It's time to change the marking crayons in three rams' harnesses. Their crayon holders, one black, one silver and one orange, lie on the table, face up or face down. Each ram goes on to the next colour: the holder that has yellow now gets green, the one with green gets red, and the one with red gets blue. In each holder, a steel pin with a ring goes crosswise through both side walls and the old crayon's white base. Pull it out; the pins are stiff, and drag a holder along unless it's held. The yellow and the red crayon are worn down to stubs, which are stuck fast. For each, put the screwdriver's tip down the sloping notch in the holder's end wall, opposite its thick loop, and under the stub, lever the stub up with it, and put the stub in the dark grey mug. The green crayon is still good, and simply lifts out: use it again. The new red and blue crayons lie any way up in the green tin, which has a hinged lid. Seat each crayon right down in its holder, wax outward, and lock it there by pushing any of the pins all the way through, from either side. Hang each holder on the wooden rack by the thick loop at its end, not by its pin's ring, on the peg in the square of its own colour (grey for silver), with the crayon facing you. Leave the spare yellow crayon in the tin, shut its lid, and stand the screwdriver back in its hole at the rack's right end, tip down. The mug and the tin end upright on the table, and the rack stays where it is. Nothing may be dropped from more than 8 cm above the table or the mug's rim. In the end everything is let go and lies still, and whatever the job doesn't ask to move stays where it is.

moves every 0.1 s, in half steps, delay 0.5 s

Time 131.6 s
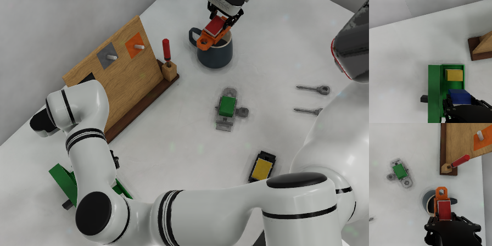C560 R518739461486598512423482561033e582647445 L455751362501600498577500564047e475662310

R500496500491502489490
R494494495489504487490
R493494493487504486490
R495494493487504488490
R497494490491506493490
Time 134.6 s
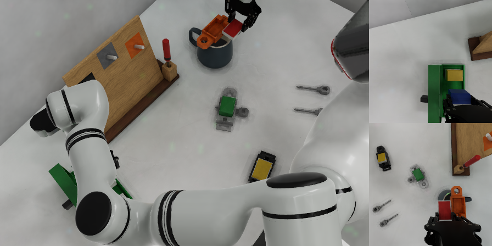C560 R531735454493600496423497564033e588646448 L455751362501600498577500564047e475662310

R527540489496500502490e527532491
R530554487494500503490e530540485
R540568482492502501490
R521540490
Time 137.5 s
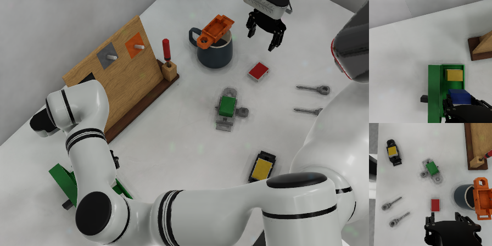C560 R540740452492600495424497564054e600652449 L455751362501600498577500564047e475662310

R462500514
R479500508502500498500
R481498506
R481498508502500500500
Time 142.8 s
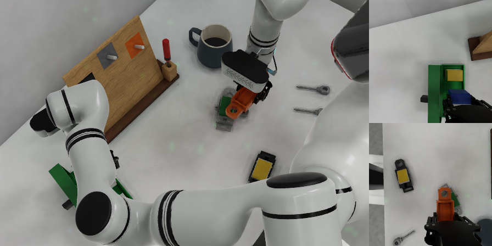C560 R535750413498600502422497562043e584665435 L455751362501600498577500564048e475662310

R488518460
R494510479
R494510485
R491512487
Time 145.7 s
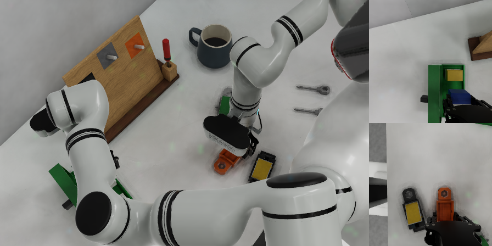C560 R528765389500600500421500562054e569668420 L455751362501600498577500564048e475662310

hold
R500474500
R502446500
R509446495489492505492
R521458492483486510492
R535468490477486511495
R538470484472484513500
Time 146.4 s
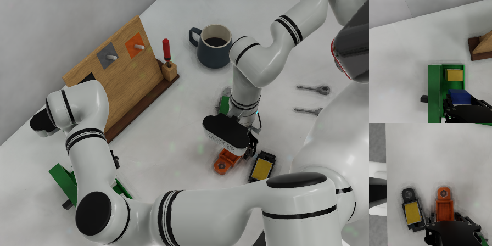C560 R528763389501600500422500562054e570667422 L455751362501600498577500564048e475662310

R525484495485492508500
R523496493487494509500
R528498485483490510500
R535502490485492508500
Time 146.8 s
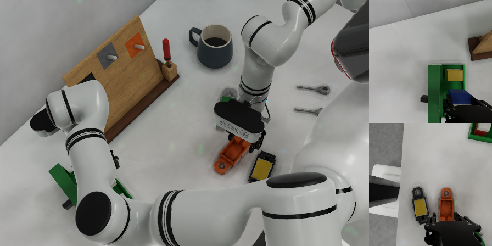C560 R532754386495599488416502554047e576665430 L455751362501600498577500564048e475662310

R519500494491496505500
R515506496494496503500
R513508493491494505500
R517508494491496505500
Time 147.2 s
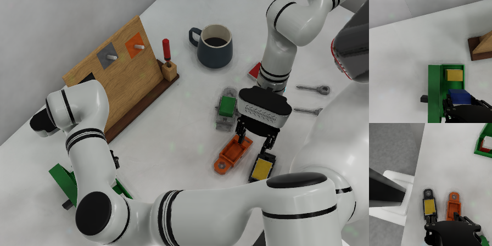C560 R538751384489596475412502547047e587666437 L455751362501600498577500564048e475662310

R513506495493498505500
R513506493494496503500
R513508493494496503500
R513508495494496503500
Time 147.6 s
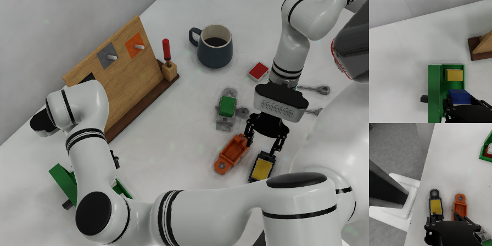C560 R541752382486594468410501543047e595667439 L455751362501600498577500564048e475662310

R510506499
R504502500
hold
hold
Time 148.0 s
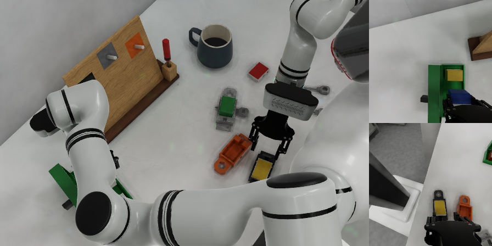C560 R543753381484592463408500540047e600667440 L455751362501600498577500564048e475662310

hold
R501516494
R497534488
R496534485
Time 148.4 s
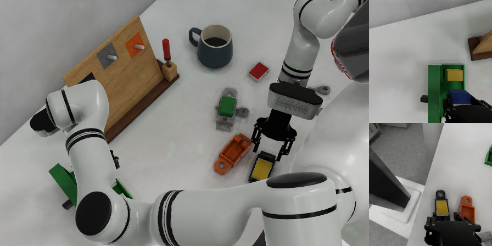C560 R544754381484591462408500539047e602668439 L455751362501600498577500564048e475662310

R494528485498498502500
R497516492
R500504496
R498498496500500500475
R498500498500500500475
R500500498500500500485
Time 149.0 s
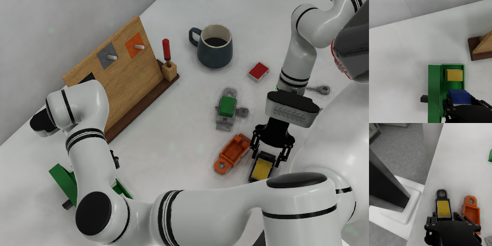C560 R543760379483591462408499538047e601670438 L455751362501600498577500564048e475662310

R500500498500500500489
R500500498500500500489
R500500498500500500489
hold
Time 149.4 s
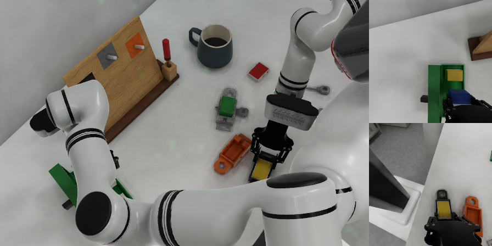C560 R543761378484591461408500539033e601671437 L455751362501600498577500564048e475662310

hold
R500486500
R500472500
R497464506
R497464506
R494474515
R491482523504500500490
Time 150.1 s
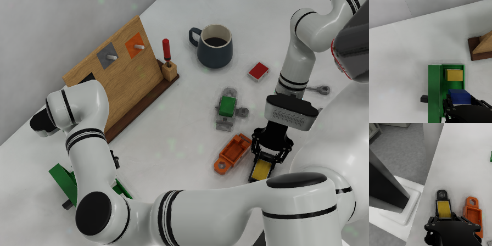C560 R544760378484591461408500539033e601670437 L455751362501600498577500564048e475662310

R487484547508502499490
R479482562510500501490
R478484568512502501490
R478484566510502499490
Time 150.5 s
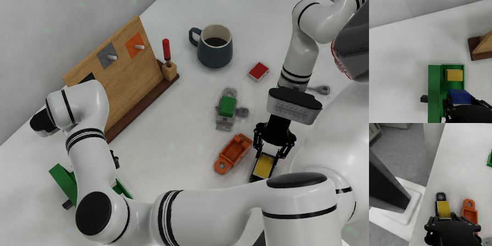C560 R543754378484591461408500538033e601668440 L455751362501600498577500564048e475662310

R478484568510502499490
R478484572512502501490
R478482570512502499490
R476480572512502499490
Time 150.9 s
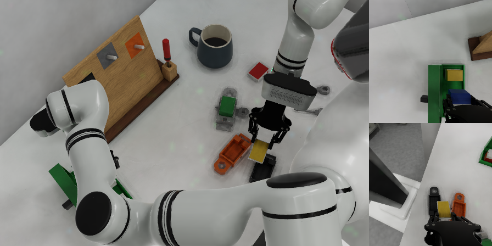C560 R540750389483593467408497539033e599663443 L455751362501600498577500564048e475662310

R476480568512502501490
R478482570510502501490
R478482570510502499490
R478482570512504499490
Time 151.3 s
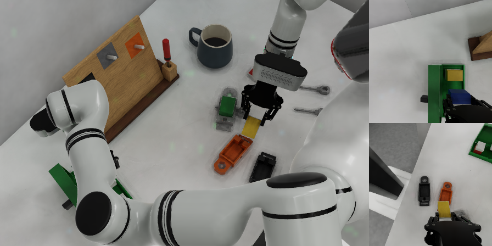C560 R536747403484595474408495539033e597658446 L455751362501600498577500564048e475662310

R476482568512502501490
R476480570510502501490
R478480568510502499490
R478480568512502499490
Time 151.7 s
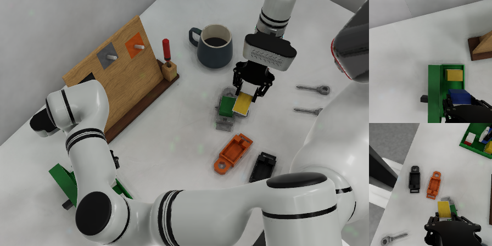C560 R532744417484597482408492540033e595653448 L455751362501600498577500564048e475662310

R476480568512502501490e486492498
R476480568510502501490e486494498
R478484566510502499490
R477482560510502501490
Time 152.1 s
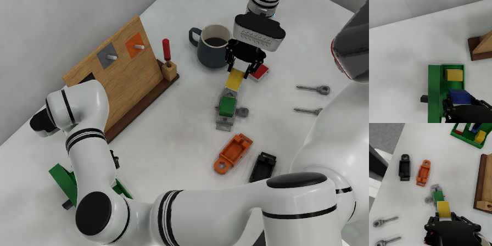C560 R528741430484598490409489539033e592649449 L455751362501600498577500564048e475662310

R480484548508502501490
R485486541506502501490
R490492521
R492492517502500500490
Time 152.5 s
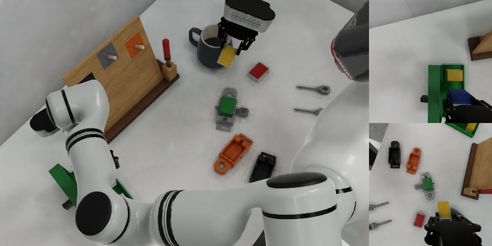C560 R524738445484599498409486539033e589647448 L455751362501600498577500564048e475662310

R490492521
R490492519504502500490
R492494513
R492494513
